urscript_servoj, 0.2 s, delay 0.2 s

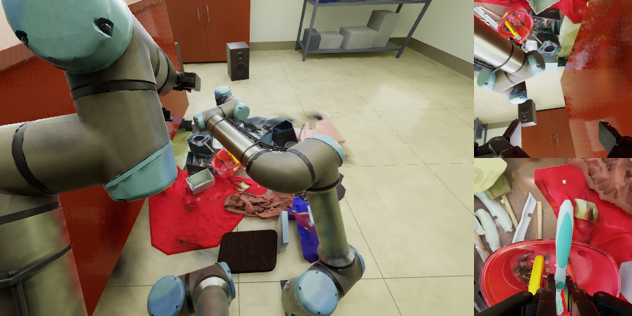R joints -57 -124 -62 -90 88 -17, 668 26 184, -7 -8 -99, -77 64 0, 13. L joints -75 -55 -83 -77 84 15, 348 152 689, 82 11 -56, -3 99 15, 88. Camera -80 -2 889, 68 0 -73, -2 -100 -2
servoj([-0.9997, -2.1641, -1.0770, -1.5720, 1.5368, -0.2966]) # right
rq_move(217) # right
servoj([-1.3144, -0.9552, -1.4472, -1.3416, 1.4635, 0.2569]) # left
rq_move(0) # left

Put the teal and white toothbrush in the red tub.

servoj([-1.0000, -2.1743, -1.1393, -1.4996, 1.5385, -0.2969]) # right
rq_move(255) # right
